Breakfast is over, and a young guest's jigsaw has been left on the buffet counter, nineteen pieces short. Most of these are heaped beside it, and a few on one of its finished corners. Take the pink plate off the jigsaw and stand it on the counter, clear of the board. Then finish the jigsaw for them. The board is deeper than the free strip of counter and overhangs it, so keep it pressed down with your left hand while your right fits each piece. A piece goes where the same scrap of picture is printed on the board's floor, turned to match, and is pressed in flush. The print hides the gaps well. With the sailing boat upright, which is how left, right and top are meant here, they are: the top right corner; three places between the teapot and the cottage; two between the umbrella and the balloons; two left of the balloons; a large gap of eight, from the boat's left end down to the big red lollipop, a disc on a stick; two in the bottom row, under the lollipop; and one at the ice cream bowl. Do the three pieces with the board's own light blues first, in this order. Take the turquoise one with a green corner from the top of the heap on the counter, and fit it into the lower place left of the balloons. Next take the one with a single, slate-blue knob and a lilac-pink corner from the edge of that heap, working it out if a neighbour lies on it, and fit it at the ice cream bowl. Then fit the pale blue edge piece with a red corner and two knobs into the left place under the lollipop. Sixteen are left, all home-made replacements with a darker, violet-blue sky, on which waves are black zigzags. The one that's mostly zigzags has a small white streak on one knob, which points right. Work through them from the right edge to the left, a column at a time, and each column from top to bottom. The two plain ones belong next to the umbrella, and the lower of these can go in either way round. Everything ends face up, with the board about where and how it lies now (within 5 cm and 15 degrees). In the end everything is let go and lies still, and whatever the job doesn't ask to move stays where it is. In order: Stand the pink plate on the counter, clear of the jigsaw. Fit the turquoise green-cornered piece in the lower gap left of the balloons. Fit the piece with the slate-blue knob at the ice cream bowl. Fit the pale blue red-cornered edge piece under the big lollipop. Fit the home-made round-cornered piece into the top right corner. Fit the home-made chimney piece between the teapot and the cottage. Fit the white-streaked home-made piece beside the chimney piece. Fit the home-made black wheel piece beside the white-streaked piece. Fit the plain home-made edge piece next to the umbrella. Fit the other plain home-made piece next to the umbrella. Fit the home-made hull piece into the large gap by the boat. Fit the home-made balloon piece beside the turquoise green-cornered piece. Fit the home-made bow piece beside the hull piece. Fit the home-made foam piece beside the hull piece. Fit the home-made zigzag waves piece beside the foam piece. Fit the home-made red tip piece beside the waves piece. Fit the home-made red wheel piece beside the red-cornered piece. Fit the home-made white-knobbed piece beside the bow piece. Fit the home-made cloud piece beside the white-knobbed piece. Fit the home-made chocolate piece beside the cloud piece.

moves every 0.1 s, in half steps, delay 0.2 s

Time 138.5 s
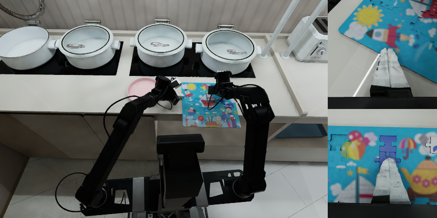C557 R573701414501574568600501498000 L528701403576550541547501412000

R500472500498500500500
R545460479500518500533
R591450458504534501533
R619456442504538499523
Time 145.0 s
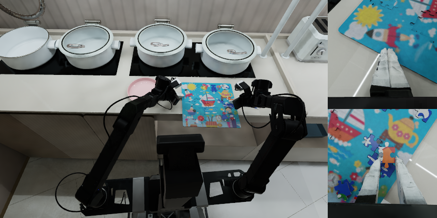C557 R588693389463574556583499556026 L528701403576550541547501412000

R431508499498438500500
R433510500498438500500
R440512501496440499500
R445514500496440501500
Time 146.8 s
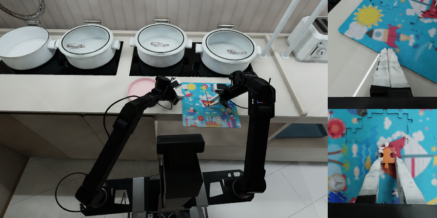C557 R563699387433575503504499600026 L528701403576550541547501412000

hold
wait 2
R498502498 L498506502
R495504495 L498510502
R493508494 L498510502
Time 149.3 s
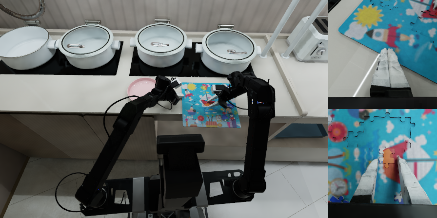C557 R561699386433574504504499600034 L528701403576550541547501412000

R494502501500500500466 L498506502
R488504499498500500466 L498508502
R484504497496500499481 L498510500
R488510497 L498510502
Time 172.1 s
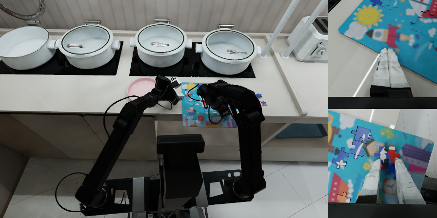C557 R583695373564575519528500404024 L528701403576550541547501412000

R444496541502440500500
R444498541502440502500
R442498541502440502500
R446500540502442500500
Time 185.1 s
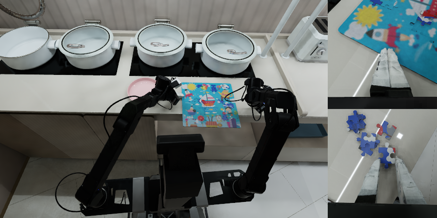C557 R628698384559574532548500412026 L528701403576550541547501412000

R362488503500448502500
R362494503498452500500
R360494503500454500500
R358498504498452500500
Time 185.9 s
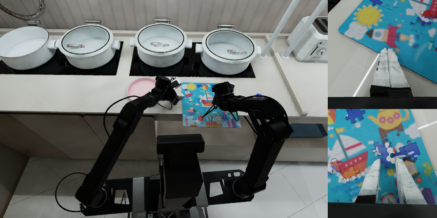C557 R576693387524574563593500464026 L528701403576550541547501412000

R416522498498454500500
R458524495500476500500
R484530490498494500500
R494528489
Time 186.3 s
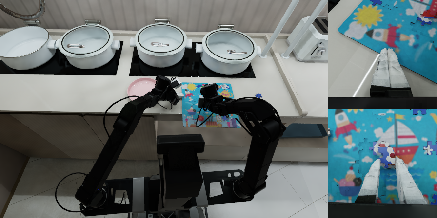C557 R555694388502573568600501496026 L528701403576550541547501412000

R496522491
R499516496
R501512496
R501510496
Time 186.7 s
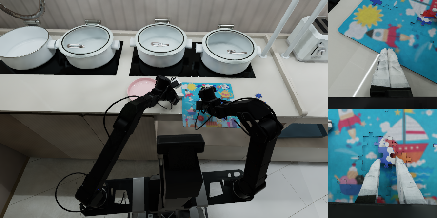C557 R553698387500573568600501498026 L528701403576550541547501412000

R500508498
R500508498
R502508498
R500506498
R500504498
hold
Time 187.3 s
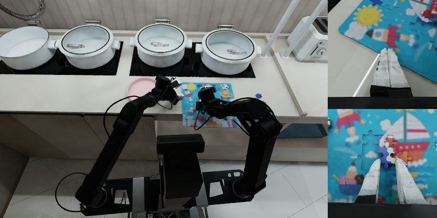C557 R553699386500574567600501498026 L528701403576550541547501412000

hold
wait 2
R498506498 L498506502
R495512497 L498510502
R497512495 L498510502
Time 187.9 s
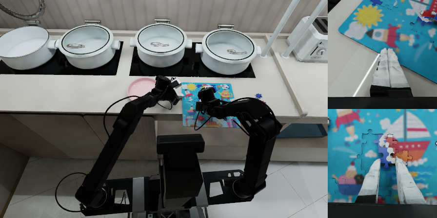C557 R553699386501574567600501498026 L528701403576550541547501412000

R498510498 L498510502
R500506500 L498510502
R500504500500500500514 L498510502
R500502500500500500508 L498510502
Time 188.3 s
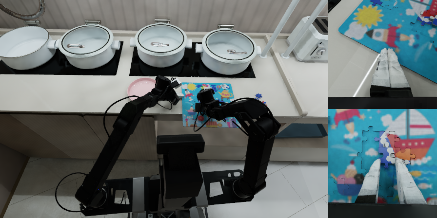C557 R553701386500574567600501498026 L528701403577550541547501412000

L498510502
L498510502
L498510502
L498510502
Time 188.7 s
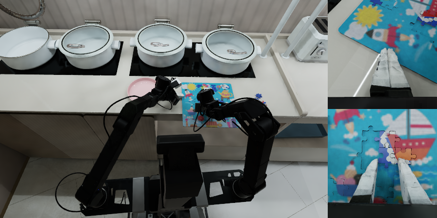C557 R553701386500574567600501498034 L528701403577549541547501412000

L498510502
R500494500 L498508502
R500488500502500500500 L498506502
R500482500504500501500 L498502502
R500482500
R498484502
R500490502
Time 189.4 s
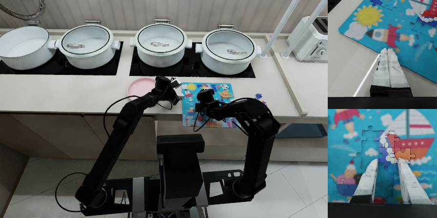C557 R553701386501574567600501498034 L528701403577550541547501412000

R500492502
R500492502
R500492502
R500492502
R500494502
R500496502
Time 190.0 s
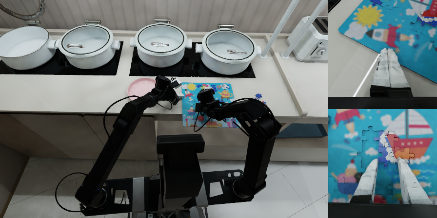C557 R553700385501574568600501498034 L528701403577550541547501412000

hold
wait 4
R501502506498502500466 L498506502
R501504513496502499466 L498508502
R501506513496500499481 L498510502
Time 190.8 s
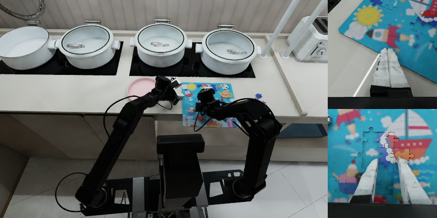C557 R553699386501573568600501498027 L528701403577550541547501412000

R505516507 L498510502
R503520503 L498510502
R502520500 L498506502
R502518498 L498500502
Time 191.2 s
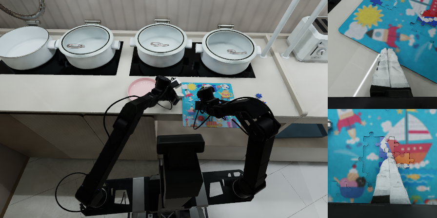C557 R552699388501574567600501497000 L528701403577550541547501412000

R503516497
R503512497
R503510497
R503510497
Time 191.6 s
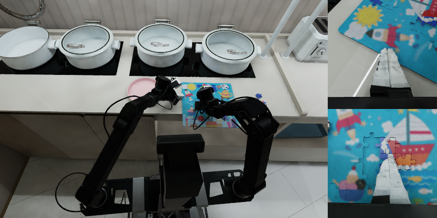C557 R552700388501574568600502497000 L528701403576550541547501412000

R503510497
R502508498
R502504498
hold
hold
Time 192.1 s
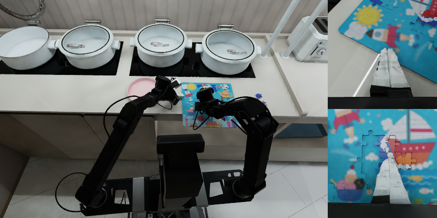C557 R552701388501574567600501497000 L528701403576550541547501412000

hold
R500492500502500500500
R500482502504500501500
R500476500
R500470500500500500500
R519472506498510500533
R538472514502520500533
R585470522504534501523
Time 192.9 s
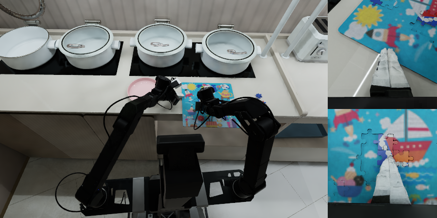C557 R553699387502575566600500497005 L528701403576550541547501412000

R617468527504540501505
R636470533504542501500
R636474533504540501500
R638480532504540501500
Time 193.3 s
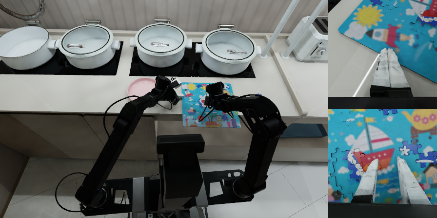C557 R571696391516575564597499476032 L528701403576550541547501412000

R638482532504538501500
R637492529502538500500
R639494530500538500500
R637500529502542500500
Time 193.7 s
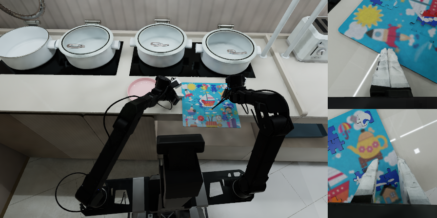C557 R598692396532574559588500452032 L528701403576550541547501412000

R639502530502546500500
R618510523502544500500
R600512521502542500500
R557514512502524500500
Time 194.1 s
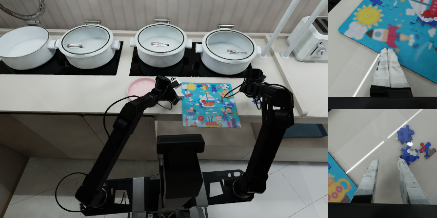C557 R624693401547575547570500429032 L528701403576550541547501412000

R523514507502508498500
R508512500
R504510499
R502504498
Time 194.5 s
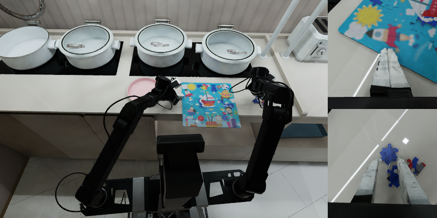C557 R635696403554574540559500419032 L528701403576550541547501412000

hold
hold
hold
R504506499
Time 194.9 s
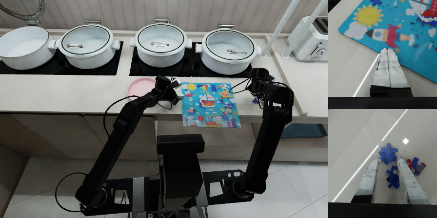C557 R635697403554574540559501419032 L528701403576550541547501412000

R504512499
R505516497
R505518497
R505514497
R502514498
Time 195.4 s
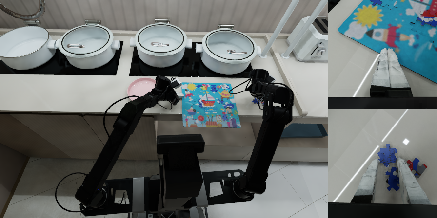C557 R636699403554574540558501419032 L528701403576550541547501412000

R500512500
R500510500
R500506500
hold
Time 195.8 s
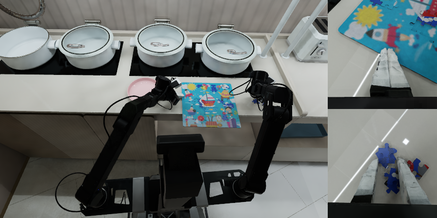C557 R636701402554574540558501419032 L528701403576550541547501412000

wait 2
R498502500
R498504498
R498504500500500500487
R498502500500500500487
R498500500500500502492
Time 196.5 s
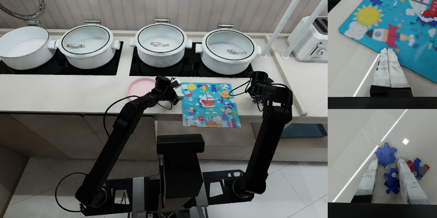C557 R636702402554574540558501419030 L528701403576550541547501412000

R498500500500500502494
R498500500500500500494
R498502498498500500494
R498492500502500500504
R500482500
R500472500
R500466500498500500500
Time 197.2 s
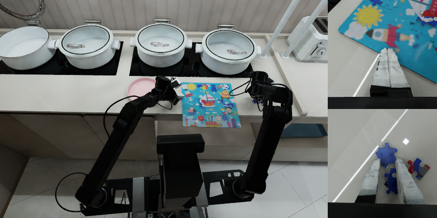C557 R636702402554574540558501419026 L528701403576550541547501412000

R501470504
R501478506
R501488504
R501490504
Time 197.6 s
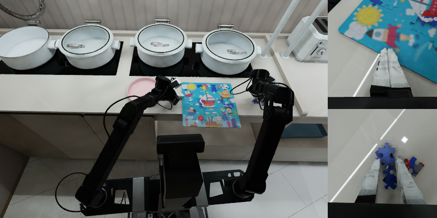C557 R636699401554575538559499419026 L528701403576550541547501412000

R501490504
R501490504
R501492504
R500494502
hold
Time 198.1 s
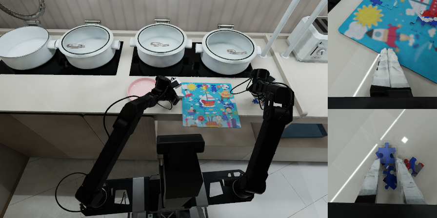C557 R636698402554575538559500419026 L528701403576550541547501412000

hold
hold
hold
R492500498500490500500
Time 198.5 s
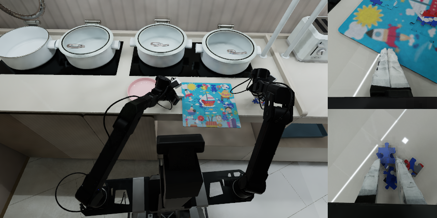C557 R636698402554575539559500419026 L528701403576550541547501412000

R486498497500478500500
R466496489500460500500
R451496481500446500500
R442494475500442502500
R438494474500442502500
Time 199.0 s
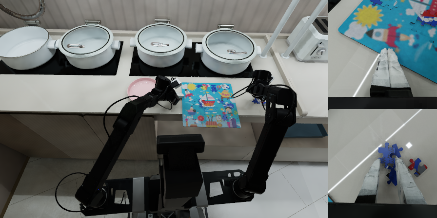C557 R631696402544574551575500434026 L528701403576550541547501412000

R430496473500442500500
R424498471498440500500
R418498472498440500500
R415496476500440502500
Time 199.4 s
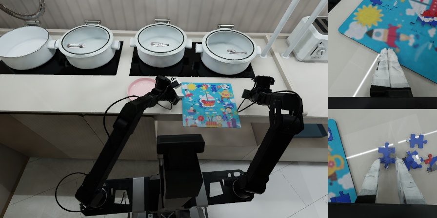C557 R618695398519574565596500472026 L528701403576550541547501412000

R411498475500440502500
R414500473498440500500
R412500473498438500500
R412500473498440502500
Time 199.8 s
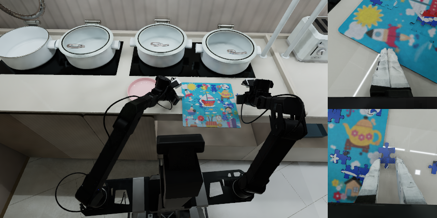C557 R601694394490574567599500516026 L528701403576550541547501412000

R413500475498440502500
R414498480500440500500
R418500482500440500500
R420508481498438502500
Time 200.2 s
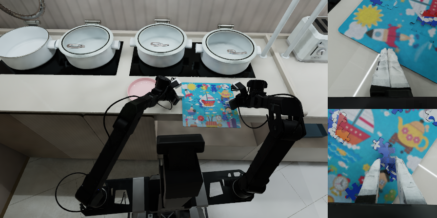C557 R583693388462574556582499557026 L528701403576550541547501412000

R426510482498438502500
R430510485496440501500
R435510488496440501500
R441512489498440500500
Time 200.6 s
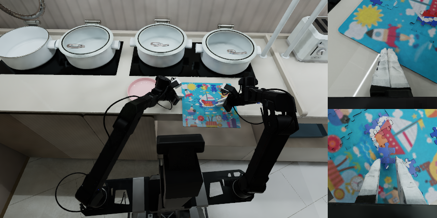C557 R568694383442574534550499587026 L528701403576550541547501412000

R457514493498448500500
R464512496498454502500
R478516499498476502500
R484520501498494502500
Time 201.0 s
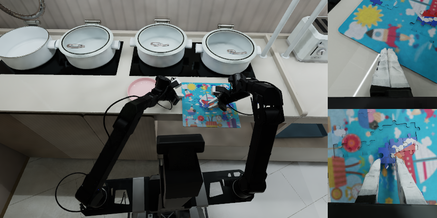C557 R558695381434575509511499599026 L528701403576550541547501412000

R488518497
R491516496
R495510497
R497506495
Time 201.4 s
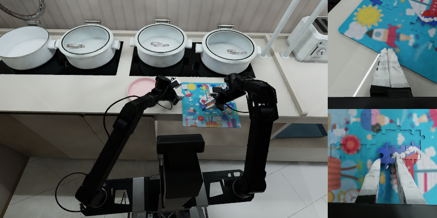C557 R556698381433574504504498600026 L528701403576550541547501412000

R497506495
R497504497
R497504497
R497502497
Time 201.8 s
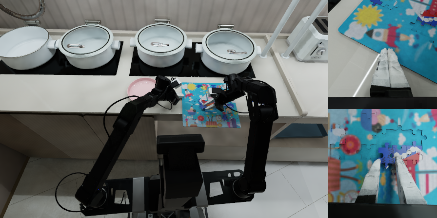C557 R556699381433574504504498600026 L528701403576550541547501412000

hold
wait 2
R497504497 L500506502
R493506492 L500512502
R493508494 L500510502
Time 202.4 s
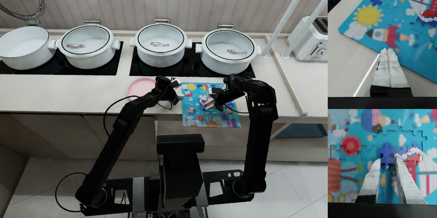C557 R555699381433574504504499600026 L528701403576550541547501412000

R493510496 L500510502
R496508499 L500510502
R500506500 L498510502
R502502500500500498514 L500510502
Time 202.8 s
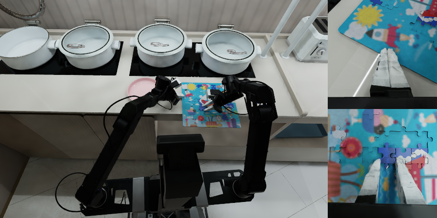C557 R554701380433574503504500600026 L528701403576550541547501412000

R502500502500500498508 L500510502
L498510502
L498510502
L498510502
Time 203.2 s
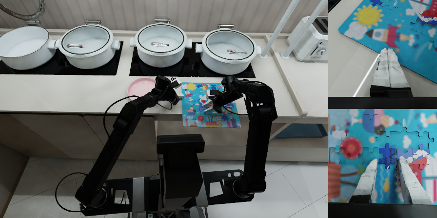C557 R553701380433574503504500600035 L528701403577550541547501412000

L498510502
L500510502
R500494500502500500500 L498508502
R500488500504500501500 L498504502
R500484502506500501500 L500502502
R502482502506500501500
R500486500
R500492500
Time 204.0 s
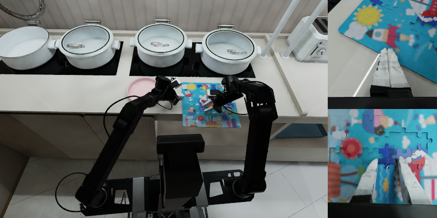C557 R554700380433574504504499600034 L528701403576550541547501412000

R500494500
R500494500
R500494500
R500494500
R502494500
hold
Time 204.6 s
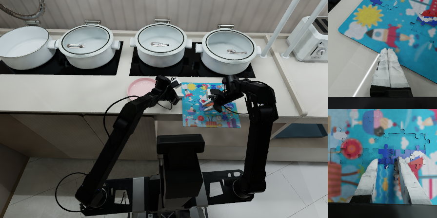C557 R554700380433574505504498600034 L528701403576550541547501412000

hold
hold
R490502498498500500466 L498504502
R483504494496500499466 L498508502
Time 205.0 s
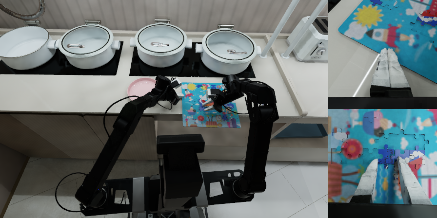C557 R554699380433574505504497600034 L528701403576550541547501412000

R479506491496498499481 L498510502
R483506492 L498510502
R494510499 L500510502
R503512503 L498510502
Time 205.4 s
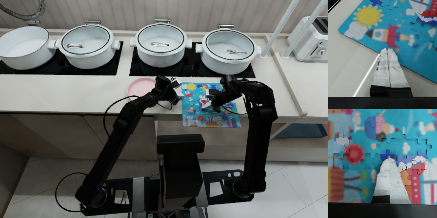C557 R551699379433574503504499600000 L528701403577550541547501412000

R505512503 L498510502
R504514501 L498506502
R506516501 L498500502
R504512501
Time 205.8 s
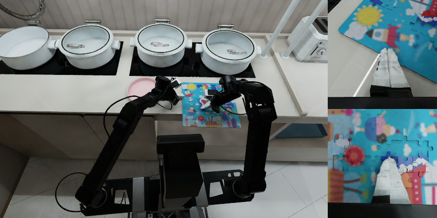C557 R550700379433574503504499600000 L528701403577550541547501412000

R504508501
R502506500
R502506500
R502506500
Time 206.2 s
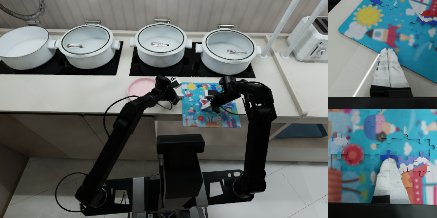C557 R551701379433574503504499600000 L528701403576550541547501412000

R502504500
R502504500
R502504500
R502504500
R502504500
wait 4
R504502501 L500506502
R506502499 L500510502
R506502499 L498506502
L500500502
hold
hold
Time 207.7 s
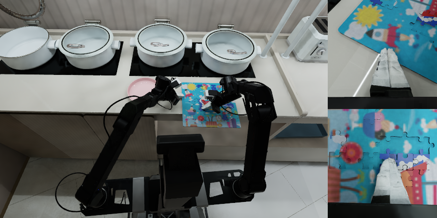C557 R551702380433574503504499600000 L528701403576550541547501412000

hold
hold
R500492500
R500482500504500501500
R498474502502500500500
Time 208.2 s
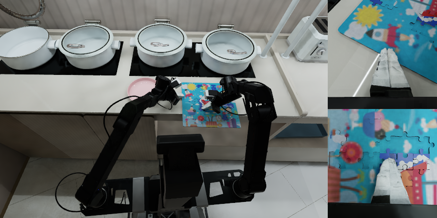C557 R552701380433574503504499600000 L528701403576550541547501412000

R496468501500500502500
R511460496502506502533
R526454491505514503533
R567448474505524503523
